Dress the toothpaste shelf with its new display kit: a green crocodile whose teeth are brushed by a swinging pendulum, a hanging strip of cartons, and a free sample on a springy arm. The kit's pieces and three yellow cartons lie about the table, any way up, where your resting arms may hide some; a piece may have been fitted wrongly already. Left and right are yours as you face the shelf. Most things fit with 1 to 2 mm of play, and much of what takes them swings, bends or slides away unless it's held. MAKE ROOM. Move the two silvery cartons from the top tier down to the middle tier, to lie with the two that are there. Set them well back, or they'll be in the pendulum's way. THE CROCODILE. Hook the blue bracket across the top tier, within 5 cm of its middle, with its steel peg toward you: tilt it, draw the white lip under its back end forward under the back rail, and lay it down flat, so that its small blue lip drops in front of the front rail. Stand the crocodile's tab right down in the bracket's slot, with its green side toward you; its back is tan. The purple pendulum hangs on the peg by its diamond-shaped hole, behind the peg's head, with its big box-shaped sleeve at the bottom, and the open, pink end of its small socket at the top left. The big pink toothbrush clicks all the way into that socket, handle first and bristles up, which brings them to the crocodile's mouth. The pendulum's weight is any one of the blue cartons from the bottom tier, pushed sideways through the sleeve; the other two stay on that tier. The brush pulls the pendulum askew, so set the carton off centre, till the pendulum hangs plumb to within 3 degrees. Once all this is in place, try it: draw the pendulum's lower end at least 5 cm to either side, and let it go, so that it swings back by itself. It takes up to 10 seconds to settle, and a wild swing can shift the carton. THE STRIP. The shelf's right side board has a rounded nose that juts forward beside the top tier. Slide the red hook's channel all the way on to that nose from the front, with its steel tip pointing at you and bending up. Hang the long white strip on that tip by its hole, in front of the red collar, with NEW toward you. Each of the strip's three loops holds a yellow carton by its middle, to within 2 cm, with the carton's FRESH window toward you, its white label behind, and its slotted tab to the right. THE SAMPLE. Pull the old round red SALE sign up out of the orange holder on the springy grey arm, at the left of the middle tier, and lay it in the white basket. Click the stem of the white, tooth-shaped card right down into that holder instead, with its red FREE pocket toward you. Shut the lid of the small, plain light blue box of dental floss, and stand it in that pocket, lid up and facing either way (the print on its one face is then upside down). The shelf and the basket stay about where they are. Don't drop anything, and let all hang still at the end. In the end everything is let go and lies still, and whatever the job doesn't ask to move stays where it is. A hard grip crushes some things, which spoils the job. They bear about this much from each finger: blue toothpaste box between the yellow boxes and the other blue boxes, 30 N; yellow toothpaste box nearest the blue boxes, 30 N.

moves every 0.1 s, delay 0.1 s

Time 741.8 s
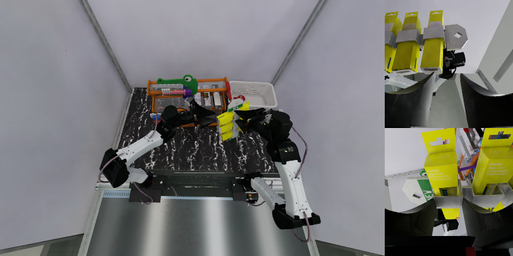C560 R553645353457532584512595470047 L523641345597488519485402516048

R496486498507497501490 L497530502492501506500
R496485499507497501490 L499529503492501506500
R496485499507497501490 L501529504491502506500
R496485499507497501490 L502529504491502506500
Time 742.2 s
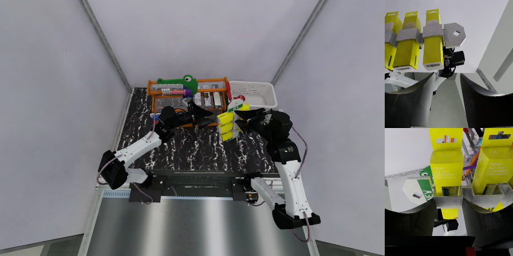C560 R553645353457532584512595470047 L521642344597488519485402516048

R496485499507497501490 L502529505491501506500
R496485499507497501490 L502529505491501506500
R496485499507497501490 L502528505491501506500
R496485499507497501490 L502529505491501506500
R496485499507497501490 L502529505491501506500
R497486499507497501490 L502529505491501506500
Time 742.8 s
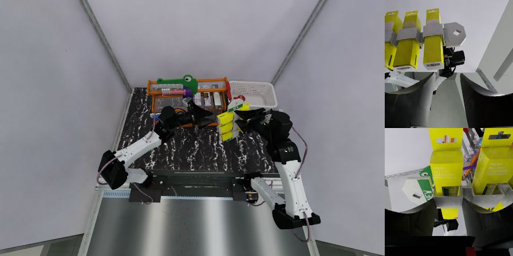C560 R552645353457532584512595470047 L521642344597488519485402516048

R497487499506497501490 L502529505491501506500
R498490499505498501490 L502529505491501506500
R498493498503499500490 L502526505492501505500
R499494499 L502520504493501504500
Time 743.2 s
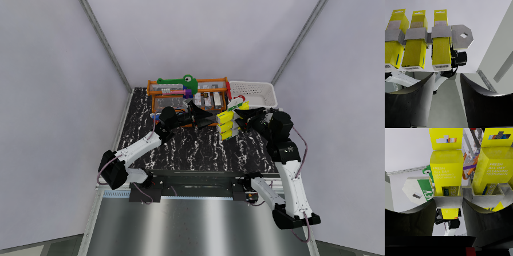C560 R552643353455529585512596474047 L521644345598490519487403518048

R500495499 L503514503495501503500
R500495499 L503511503496500503500
R500495499 L503511503496500503500
R500495499 L503511503496500503500
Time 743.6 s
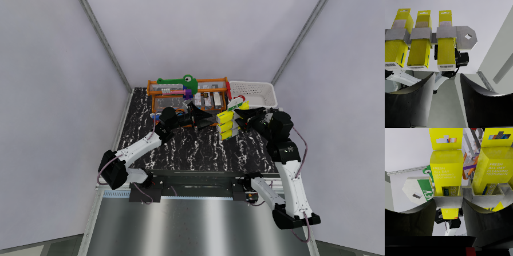C560 R552643353455529585512596474047 L521646345598492519488403520048

R500495499 L503510503496500503500
R500495499 L503510503497500502500
R500495499 L503509503497500502500
R500495499 L503509503497500502500
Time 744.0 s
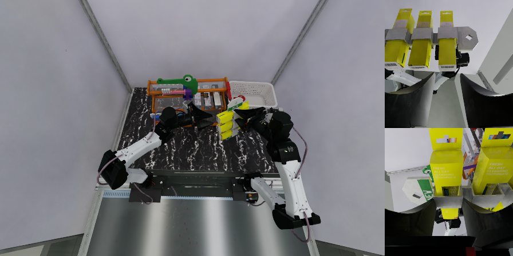C560 R551643353455529585512596474047 L521646345598492519489403521048

R501495500 L503509503497500502500
R501495500 L503509503497500502500
R501495500 L503509503497500502500
R501495500 L505511496497500502507
R501495500 L507513490497500502507
R501495500 L507512488498500501506
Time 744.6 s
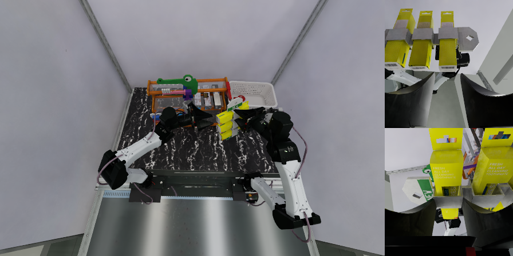C560 R551643353455529584512596474047 L521647345598493519489403521051

R501495500 L507508486
R501495500 L505501487
R501495499 L503497488
R501496499 L502493488502499498500
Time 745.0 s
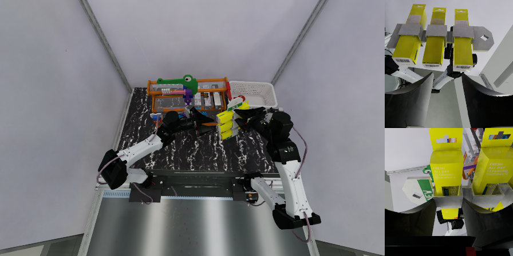C560 R551643353455528585512596475047 L523653341598497517493404525054

R501496499 L503492491503499497500
R501496499 L505492494503499497500
R501496499 L507495496502499498500
R501496499 L506495497502499498500
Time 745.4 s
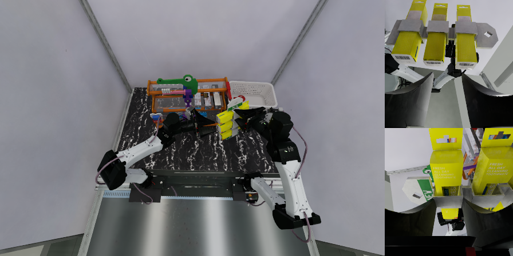C560 R551643353455528585512596475047 L524653339599497517493404525054

R501496499 L505496499502498498500
R501496499 L504496500502498498500
R500496499 L503496500502498498500
R500497499 L503496500
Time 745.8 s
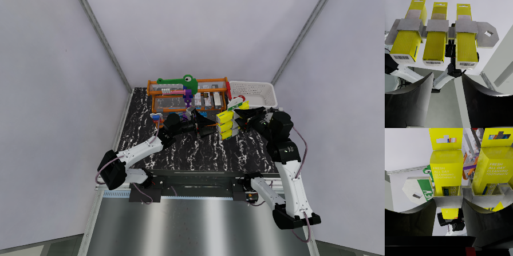C560 R551642353455528585512596475047 L525653339598497517492403525054

L503497500
L503497499
L503497499
L503497499
L503497499
L503497499
